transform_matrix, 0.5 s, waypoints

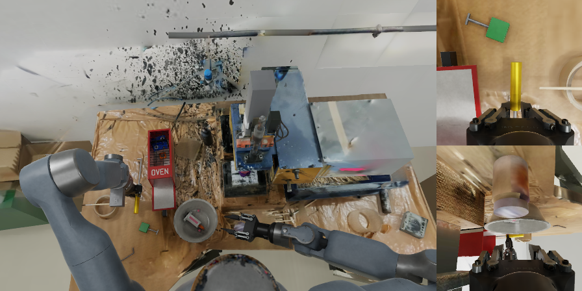R 299 -20 115, 32 87 -38, -94 34 1, 42. L 445 328 37, 9 -2 -100, 1 100 -2, 18. Camera 48 24 1187, 47 -3 -88, -5 -100 1
right matrix: -0.136 -0.939 0.317 0.299 -0.352 0.345 0.870 -0.020 -0.926 0.007 -0.377 0.115; gripper: 0.042
left matrix: -0.996 0.010 0.086 0.445 0.008 1.000 -0.025 0.328 -0.086 -0.024 -0.996 0.037; gripper: 0.018

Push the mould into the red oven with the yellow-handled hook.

right matrix: -0.135 -0.939 0.317 0.299 -0.353 0.345 0.870 -0.020 -0.926 0.006 -0.378 0.115
left matrix: -0.995 0.044 0.086 0.455 0.044 0.999 -0.001 0.332 -0.086 0.003 -0.996 0.032; gripper: 0.000
